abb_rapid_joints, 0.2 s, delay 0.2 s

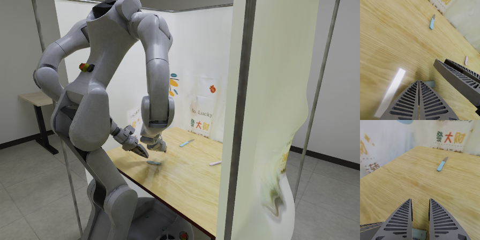R joints -86 -33 -43 -109 13 -9 -20, 226 16 71, 63 41 -66, 50 -86 -6, 42. L joints 111 5 9 -110 -34 13 -2, 154 66 45, 57 -33 -75, 22 -82 53, 0. Camera -609 -835 702, 72 60 -34, 64 -77 0
T_ROB_R: MoveAbsJ [-86.3,-33.3,-42.9,-108.8,12.9,-8.8,-19.6], vmax, fine, tool0;
T_ROB_R: g_MoveTo 41.6;
T_ROB_L: MoveAbsJ [111.4,5.1,9.2,-110.0,-34.0,13.4,-2.4], vmax, fine, tool0;
T_ROB_L: g_MoveTo 0.0;

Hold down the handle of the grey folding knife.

T_ROB_R: MoveAbsJ [-86.7,-35.4,-48.0,-84.8,2.6,22.1,-16.0], vmax, fine, tool0;
T_ROB_R: g_MoveTo 42.2;
T_ROB_L: MoveAbsJ [109.5,5.8,7.3,-108.3,-37.9,16.6,-4.9], vmax, fine, tool0;
